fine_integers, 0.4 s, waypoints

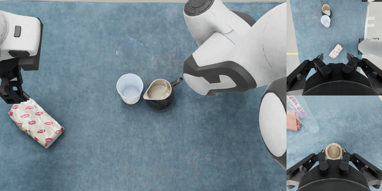R 419 -263 64, -13 -42 -90, -96 27 2, 54. L 329 235 288, -2 -8 -100, -100 1 2, 85. Camera 38 -10 1006, 33 0 -94, -1 -100 0
41852,-26296,6431,16623,-21885,3614,5389,32855,23534,28769,21634,-21732,642,8493

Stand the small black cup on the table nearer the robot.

26619,-19166,6708,14243,-23400,3293,1358,36913,14645,18619,16896,-20129,4373,8492
